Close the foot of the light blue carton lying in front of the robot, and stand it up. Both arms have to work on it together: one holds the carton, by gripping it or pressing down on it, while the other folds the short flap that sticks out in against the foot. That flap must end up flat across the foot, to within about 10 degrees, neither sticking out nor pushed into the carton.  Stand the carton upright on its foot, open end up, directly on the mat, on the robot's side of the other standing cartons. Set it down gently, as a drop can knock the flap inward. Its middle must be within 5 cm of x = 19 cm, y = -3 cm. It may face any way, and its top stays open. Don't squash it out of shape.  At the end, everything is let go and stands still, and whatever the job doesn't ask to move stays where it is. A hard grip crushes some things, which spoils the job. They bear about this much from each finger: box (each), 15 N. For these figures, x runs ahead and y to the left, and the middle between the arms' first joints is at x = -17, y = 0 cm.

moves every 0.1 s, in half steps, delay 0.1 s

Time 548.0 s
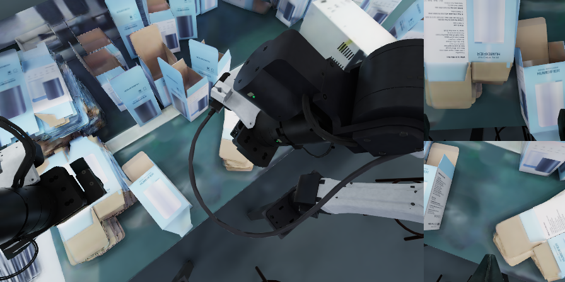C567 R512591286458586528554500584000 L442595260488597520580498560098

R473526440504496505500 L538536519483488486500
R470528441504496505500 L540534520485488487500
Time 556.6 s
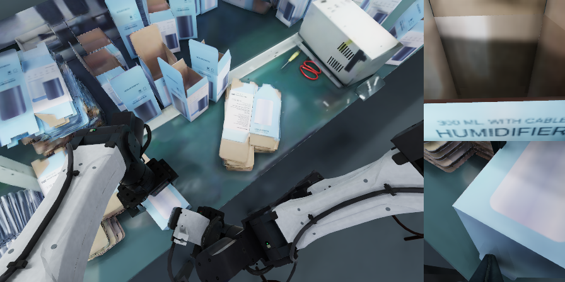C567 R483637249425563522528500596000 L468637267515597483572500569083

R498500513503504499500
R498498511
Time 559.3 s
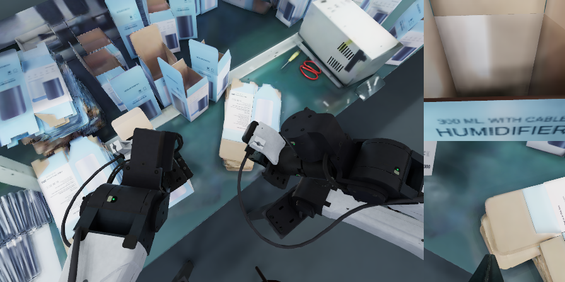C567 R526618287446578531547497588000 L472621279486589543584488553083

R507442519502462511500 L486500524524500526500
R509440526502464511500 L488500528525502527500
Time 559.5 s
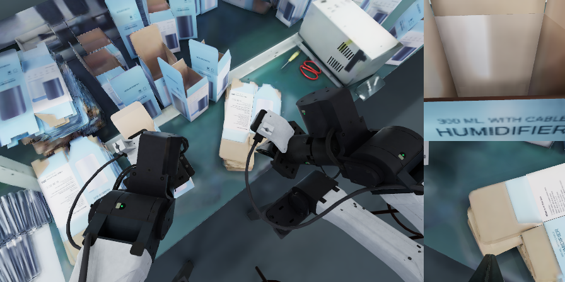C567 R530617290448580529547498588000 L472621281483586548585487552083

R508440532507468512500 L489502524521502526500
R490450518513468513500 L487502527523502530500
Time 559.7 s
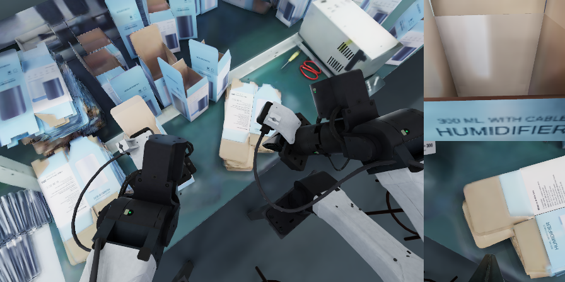C567 R534614293449583524544502590000 L472621285479579558586487549083

R481460504514472515500 L486500534531504533500
R479466495512480515500 L485502536533506537500
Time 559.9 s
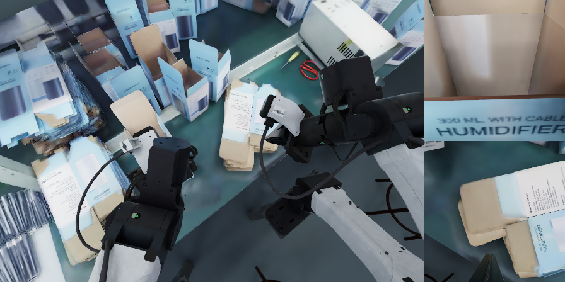C567 R535612295448583522539500592000 L473620288477572565587486547083

R481470497507488514500 L483508532532504538500
R481472497505492513500 L483512532528504541500
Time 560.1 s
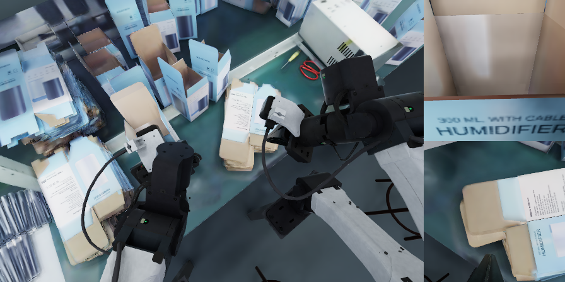C567 R535612295447582522535498594000 L473619293474560576589485543083

R482472498504494512500 L483522532525504541500
R485478497503494509500 L484534530521504543500
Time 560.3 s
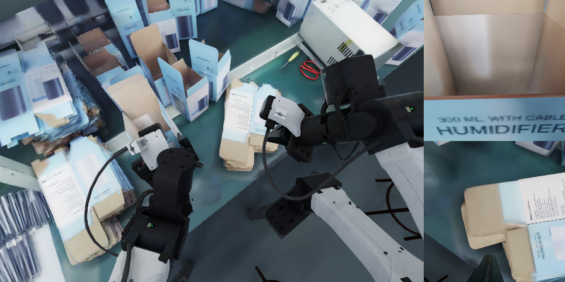C567 R534611295445581522534498594000 L472617296472549582590484540083

R491486496500496507500 L487540527518502541500
R495494497 L488542514504500534500
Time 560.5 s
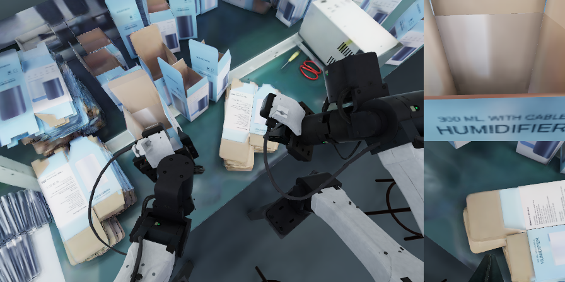C567 R533609295443579522533498594000 L472616301470532590592487536083

R498496499 L491548510494500527500
L492538512495498518500
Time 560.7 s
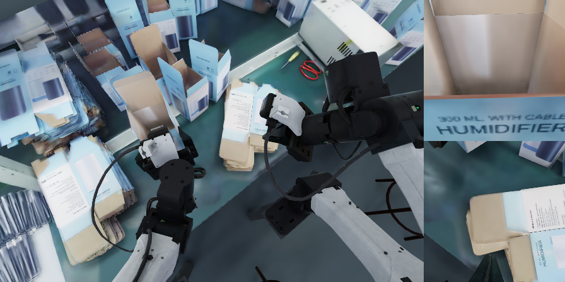C567 R532608294441578521532499595000 L471618302468527591593492535083

L494538513495498514500
L493540510495498511500
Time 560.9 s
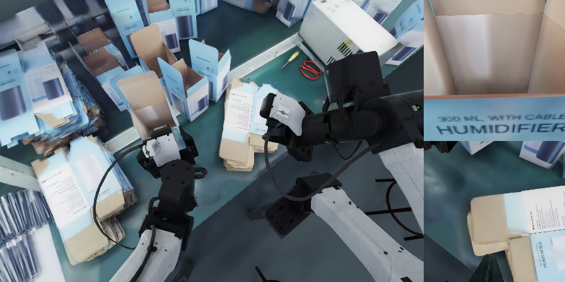C567 R532608294441578521531499595000 L472619303468525591594495534083

L493536510496498509500
L493538510496498509500
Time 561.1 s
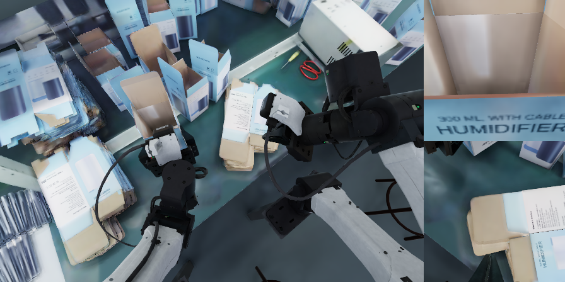C567 R532608294441578521532499595000 L472621304468523592594496533083

L492538509496498509500
L490536508496498507500
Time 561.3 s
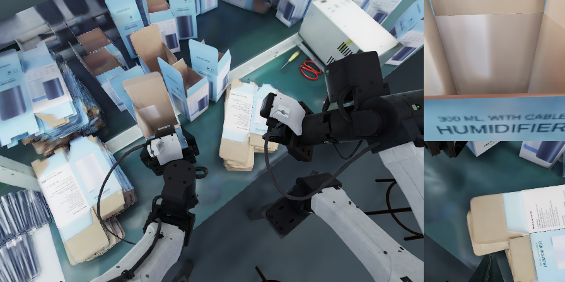C567 R532608294441578521532499595000 L472622305468522592594497533083

L491530503494496506500
L492526502494496506500
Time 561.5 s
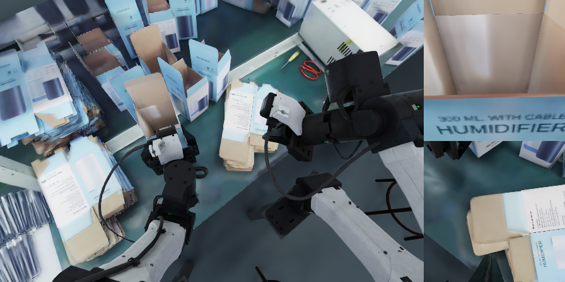C567 R532608294441578521532499595000 L472623306468521592594498533083

L492522502495496504500
L492522502495496504500
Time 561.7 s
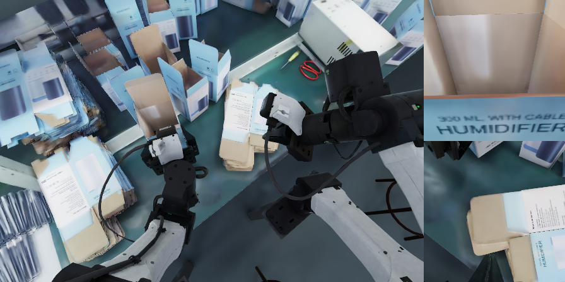C567 R532608294441578521532499595000 L472623306468521592594498533083

L493520500493496503500
L493520500493496503500
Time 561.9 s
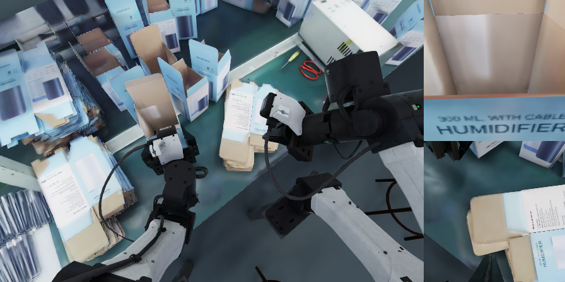C567 R532608294441578521532499595000 L472624306468521592594498533083

L493516500496496502500
L494512501
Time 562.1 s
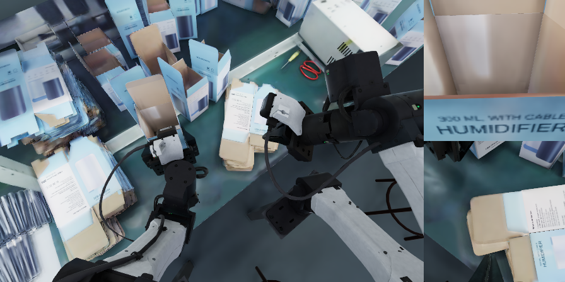C567 R532608294441578521532499595000 L472624306468522592594499533083

L496504502
L496496502
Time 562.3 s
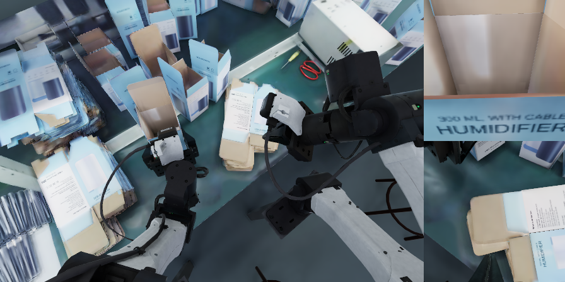C567 R532608294441578521532499595000 L471626306467523591594500534083

L498496503
L501496503
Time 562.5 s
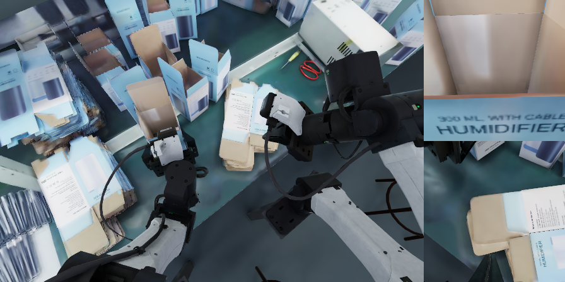C567 R532608294441578521532499595000 L471626306466523591594501534083

L502496504
L501496503
L502496504
L502496504
L502496504
L501496503
L501504503
L502510501
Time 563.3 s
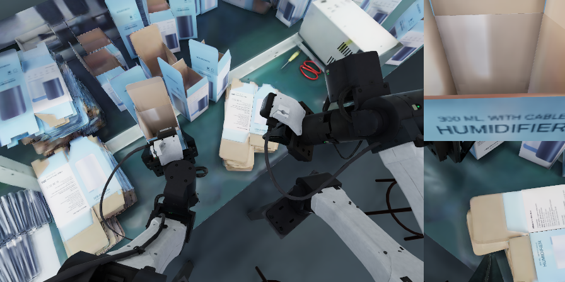C567 R532608295441578521532499595000 L471626306466523591594501535083

L502516501
L500518500
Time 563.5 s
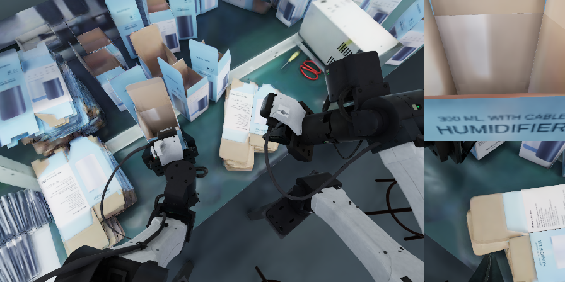C567 R532608295441578521532499595000 L471627306466522591594500535083

L501518498
L501518498
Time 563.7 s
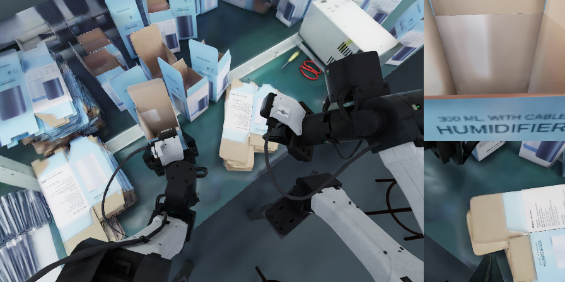C567 R532608295441578521532499595000 L471628306466522591594500535083

L499518497
L499514497
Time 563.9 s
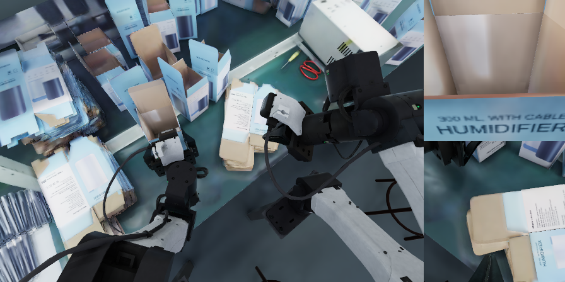C567 R532608295441578521532499595000 L471630307466522591594500535083

L501508496
L501506496
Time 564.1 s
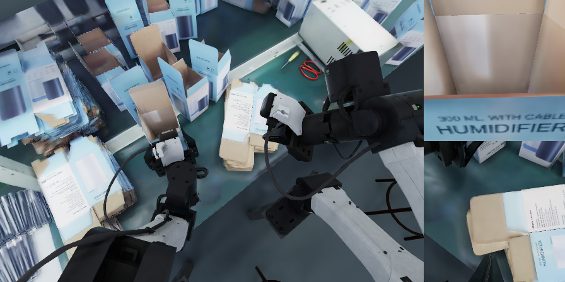C567 R532608295441578521532499595000 L471630307466522591594500535083

L501506496
L501506496
L501506496
L501506496
L501506496
L501506496
L501506496
L501506496
L501506496
L501506496
L498506496497502501516
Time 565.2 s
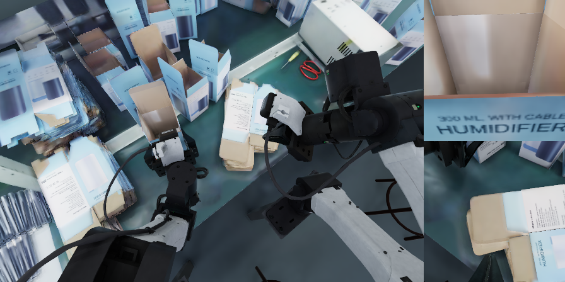C567 R532608295441578521532499595000 L471630307466522592594500535083

L498506496497502501516
L501502498497502501508
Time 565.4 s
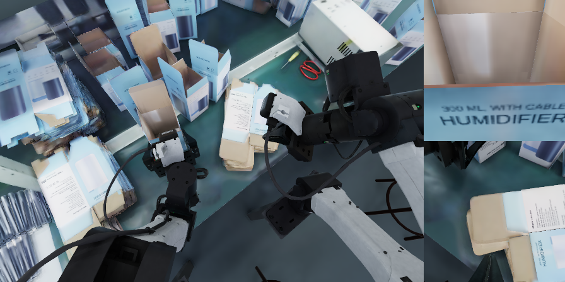C567 R532608295441578521532499595000 L471631306466522591594500535094

hold
hold
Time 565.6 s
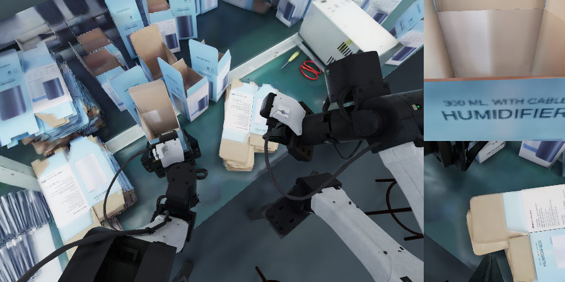C567 R532608295441578521532499595000 L471631306466523591594500535098

hold
L503492492
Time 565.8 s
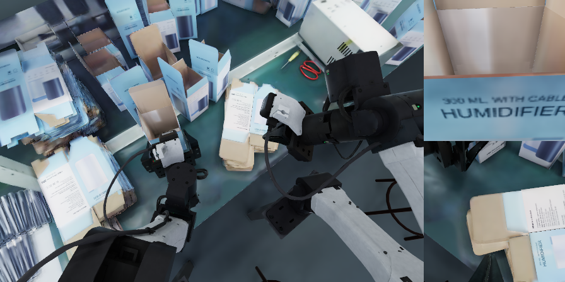C567 R532608295441578521532499595000 L471631306466523591594501535098

L506488485
L514476466
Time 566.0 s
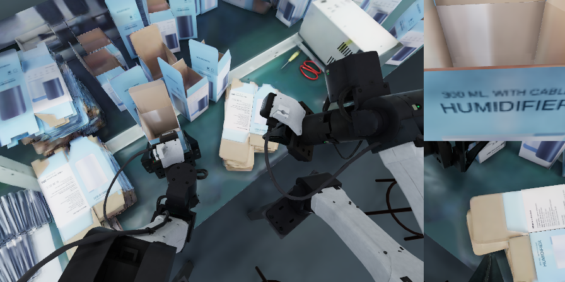C567 R532608295441578521532499595000 L471632305466524591594502535098

L520460456506500499500
L519460465508500498500
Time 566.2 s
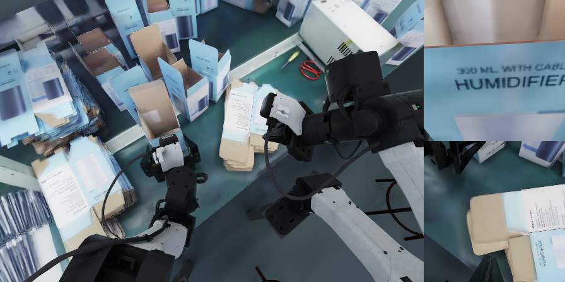C567 R532608295441578521532499595000 L471632302467526591594503534098

L514464468508496498500
L511472466507496497500
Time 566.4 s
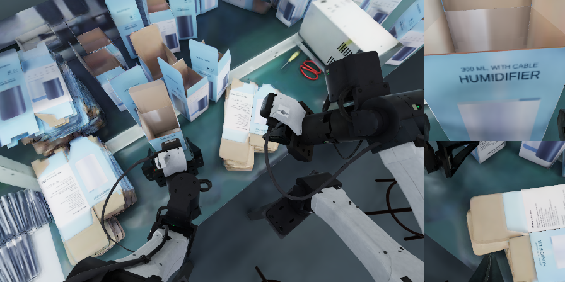C567 R532608295441578521532499595000 L473629299468524591594503533098

L512470465505496496500
L510470471506496494500
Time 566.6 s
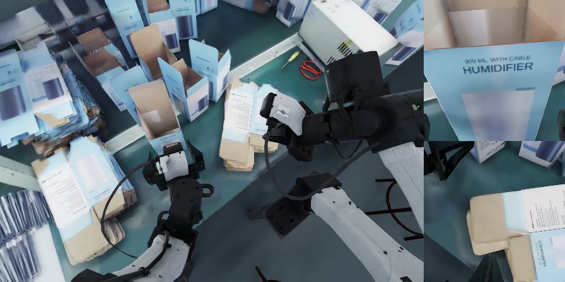C567 R532608295441578521532499595000 L474628296468525591594504533098

L508472477508494496500
L506476480508494496500
